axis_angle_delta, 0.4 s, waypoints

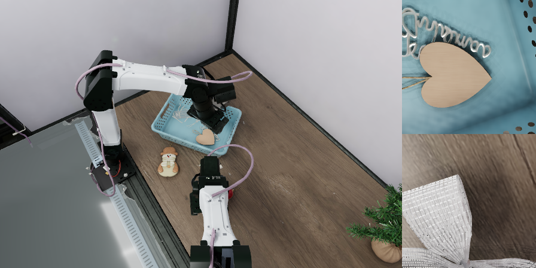R 178 -46 28, 4 8 -100, 87 -49 0, 70. L 338 170 125, 23 1 -97, 23 -97 5, 93. Camera 29 -214 832, 31 44 -84, 82 -57 0

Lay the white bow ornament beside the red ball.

right position: -0.9 -1.3 -1.5; rotation: -0.77 0.63 -0.09 3.1; gripper: 6.4
left position: -0.9 0.7 -0.3; rotation: 0.69 0.70 -0.16 3.7; gripper: 9.4
